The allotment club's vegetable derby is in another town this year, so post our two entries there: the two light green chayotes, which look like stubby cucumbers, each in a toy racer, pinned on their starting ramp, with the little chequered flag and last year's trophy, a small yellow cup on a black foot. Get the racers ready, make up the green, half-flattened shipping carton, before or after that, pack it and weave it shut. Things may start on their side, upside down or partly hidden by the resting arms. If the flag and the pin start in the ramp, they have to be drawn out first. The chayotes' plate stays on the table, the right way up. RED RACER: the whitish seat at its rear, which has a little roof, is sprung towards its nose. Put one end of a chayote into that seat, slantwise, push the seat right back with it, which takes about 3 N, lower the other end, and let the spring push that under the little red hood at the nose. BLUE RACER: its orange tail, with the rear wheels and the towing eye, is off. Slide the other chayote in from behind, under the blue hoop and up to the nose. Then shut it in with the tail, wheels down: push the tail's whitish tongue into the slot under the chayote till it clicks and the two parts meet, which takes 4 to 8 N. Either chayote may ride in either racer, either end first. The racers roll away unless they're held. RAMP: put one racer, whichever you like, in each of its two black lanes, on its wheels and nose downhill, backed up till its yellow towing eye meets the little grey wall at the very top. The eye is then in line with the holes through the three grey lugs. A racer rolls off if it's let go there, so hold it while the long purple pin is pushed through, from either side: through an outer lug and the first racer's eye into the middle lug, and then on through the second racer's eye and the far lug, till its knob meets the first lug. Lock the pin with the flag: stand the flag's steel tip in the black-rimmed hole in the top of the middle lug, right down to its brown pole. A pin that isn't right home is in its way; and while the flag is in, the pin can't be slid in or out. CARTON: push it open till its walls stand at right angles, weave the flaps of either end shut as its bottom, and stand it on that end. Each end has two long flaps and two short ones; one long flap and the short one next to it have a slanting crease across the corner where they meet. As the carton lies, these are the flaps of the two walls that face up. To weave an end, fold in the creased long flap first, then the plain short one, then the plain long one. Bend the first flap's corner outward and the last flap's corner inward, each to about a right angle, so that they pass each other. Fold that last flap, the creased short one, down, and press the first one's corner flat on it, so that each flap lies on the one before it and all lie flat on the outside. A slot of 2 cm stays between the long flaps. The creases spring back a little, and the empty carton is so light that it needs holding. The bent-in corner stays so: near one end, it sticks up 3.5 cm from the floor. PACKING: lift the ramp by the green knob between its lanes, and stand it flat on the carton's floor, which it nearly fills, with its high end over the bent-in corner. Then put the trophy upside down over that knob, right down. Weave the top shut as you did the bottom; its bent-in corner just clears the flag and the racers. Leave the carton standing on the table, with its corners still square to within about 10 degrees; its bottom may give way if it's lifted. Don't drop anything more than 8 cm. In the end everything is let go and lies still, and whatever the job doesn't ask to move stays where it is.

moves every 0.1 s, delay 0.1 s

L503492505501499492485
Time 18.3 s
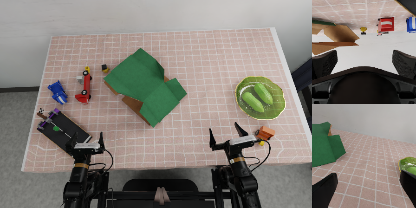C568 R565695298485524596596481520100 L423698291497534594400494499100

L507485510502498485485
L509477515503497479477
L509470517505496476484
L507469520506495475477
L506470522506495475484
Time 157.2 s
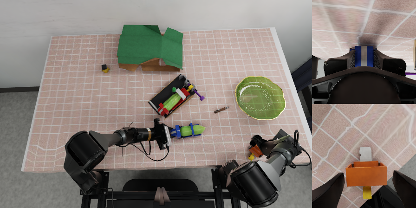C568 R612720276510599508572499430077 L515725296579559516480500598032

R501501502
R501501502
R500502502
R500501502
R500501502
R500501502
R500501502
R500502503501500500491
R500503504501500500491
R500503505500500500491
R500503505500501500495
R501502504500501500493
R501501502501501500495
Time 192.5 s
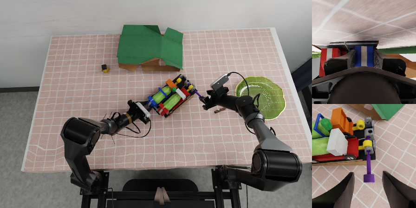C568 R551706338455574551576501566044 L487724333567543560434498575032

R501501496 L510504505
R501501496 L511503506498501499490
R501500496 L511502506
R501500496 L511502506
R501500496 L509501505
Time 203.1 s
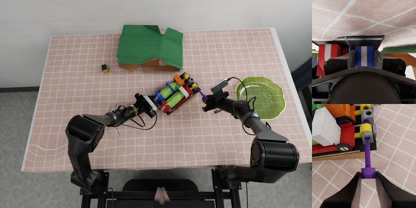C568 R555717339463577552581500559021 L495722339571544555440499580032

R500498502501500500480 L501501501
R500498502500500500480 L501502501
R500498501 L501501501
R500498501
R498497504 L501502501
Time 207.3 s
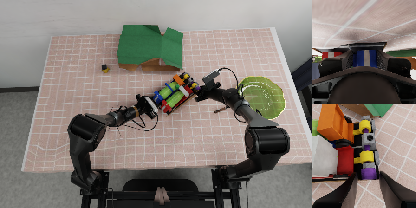C568 R548717351463577552581500559034 L496725339571547553442496581043

L499491505501498496500
R507489492499498498500 L499491504500498496500
R515479483499495495500 L499491504501498496500
R514480484499495495500 L499491505501498496500
R511487486498492493500 L489483497501497496500
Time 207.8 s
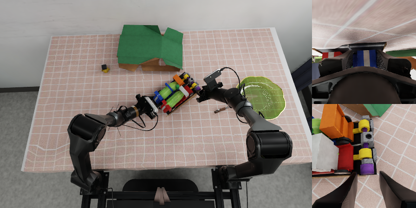C568 R550714349464579551580497560034 L496725339571547553442495581043

R509495489497490491500 L479475488501498495500
R509496492497489490500 L474471484502498495500
R510496493498489490500 L482460488504497494500
R510497493498489490500 L491448493506496493500
R510497493498489490500 L495440497508495492500
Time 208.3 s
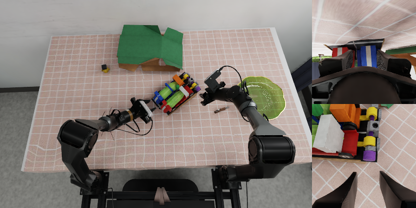C568 R553713344468585542570491571034 L490720332570548553443494582043

R509496495498492492500 L496452499506495493500
R510497494498490490500 L501455502500491497500
R512498493497488488500 L505453504494485499500
R510498494497489490500 L504458507494485499500
R510499492497488488500 L503458509492481497500
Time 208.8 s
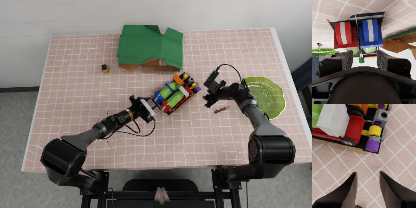C568 R557713341474590534557486581034 L491706329565549558438490578043

R511500490496486486500 L503460509490479497500
R513501489495483484500 L503457506489475495500
R515501489495482483500 L501455504489473494500
R515502488495482482500 L498456499490473492500
R515502488494481482500 L496456497491472491500
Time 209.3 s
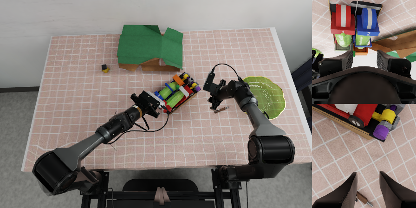C568 R562713338486596525536481591034 L493696329545562564420496560043

R515502488494481481500 L495459493492473492500
R516502489494481481500 L496463490491474492500
R516502489494481482500 L499474490490474493500
R517502489494481482500 L502483490490474494500
R515502490495483484500 L507501497491480497500
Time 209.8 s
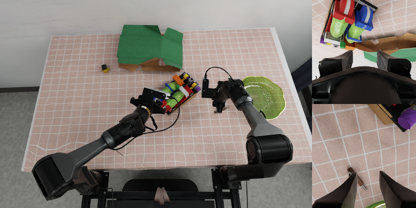C568 R567713333504598517508483598034 L493685325522570568405500530043

R512501492496486486500 L510513504492486499500
R510502492496489489500 L511516508494492499500
R509502492496492491500 L511513508496494498500
R508503492496494493500 L509506507498495496500
R510503490495491491500 L506498506499496494500
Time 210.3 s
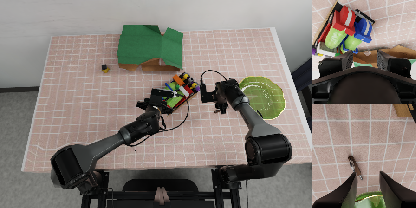C568 R570713332516597516489486598034 L496693325507577563402494518043

R511503489495489489500 L504493505500496493500
R512503489495488487500 L503490505501497493500
R510502491496492491500 L503490505501497493500
R510501492496492491500 L503491504500497493500
R510501491496491491500 L503491504500497493500
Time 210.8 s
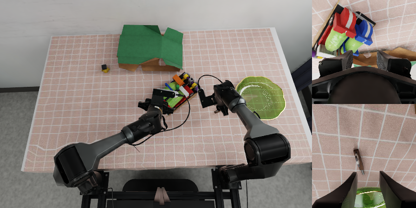C568 R572714330525596515476491597034 L496694325506578563402493517043

R512501490496490489500 L503490504501497493500
R510501490496491490500 L502490505501497493500
R508499493497494493500 L502491505501497493500
R506498495498497496500 L502491505501497493500
R505498495498498497500 L502491505501497493500
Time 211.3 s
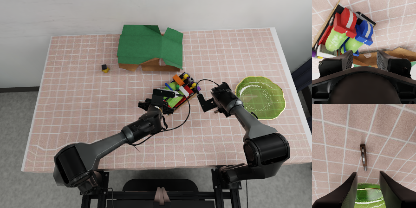C568 R574715328533593515466497594034 L497695325506578563402494517043

R505498495498499498500 L502490505501497493500
R504498495498499498500 L502490505501497493500
R504498496 L503491504501497494500
R504498496 L503491504501498494500
R504498496 L503491504501498494500
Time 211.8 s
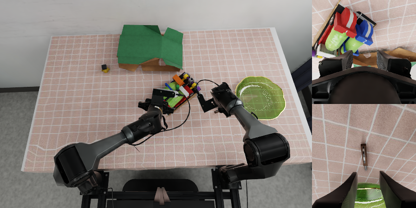C568 R575715328533593514466498594034 L497694325506578563402494516043

R504498496 L502492504501498495500
R504498496 L503492503501498495500
R503498497 L502492504501498495500
R502499498 L502492504501498495500
R502500498 L502492504501498495500
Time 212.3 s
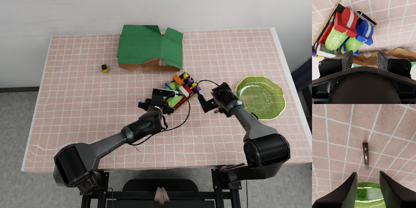C568 R575714327534593514465499594034 L497694325506578563401495516043

L502491504501498495500
L502492504501498495500
L502492504501498495500
L502492504501498495500
L502492504501498495500
L502492504501498495500
L502493503500499495500
L501494502500499496500
L501496501
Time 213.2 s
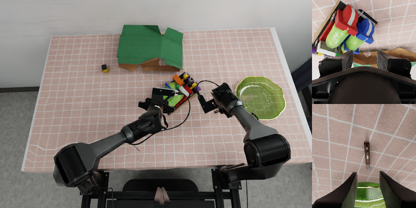C568 R575714327534593513465499594034 L497694326507578563401497515043

L501496501
L501496501
L502495501
R502511502500499500500 L502495500
R505522503500498500500 L501496500
R508531505 L501497500
R509535508501498500500 L501497500
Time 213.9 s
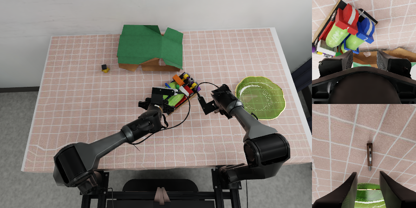C568 R577717326535593513463501593034 L497693326507578563401498514043

R509532508 L501497500
R509528508 L501497500
R507523506 L501496500
R505519505 L501497500
R503513503501502501483
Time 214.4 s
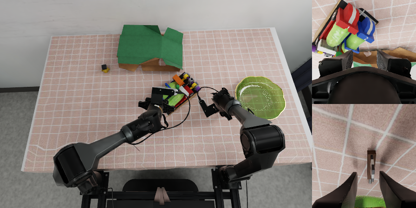C568 R580728328535592514461501592034 L497693326508577563401499514043

R501507503501502501483
R500504502500502501475
R500503501500502501483
R500503501500502501491
R499503502500501501491
